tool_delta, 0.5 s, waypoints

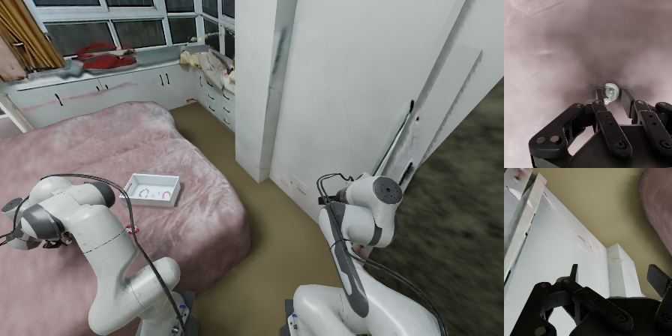R 351 674 455, 4 88 48, -100 3 3, 88. L -919 1043 434, -1 100 -1, -8 -1 -100, 29. Camera 1080, 2 73 69, 100 -3 0

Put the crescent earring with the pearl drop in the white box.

L513489474500501501471
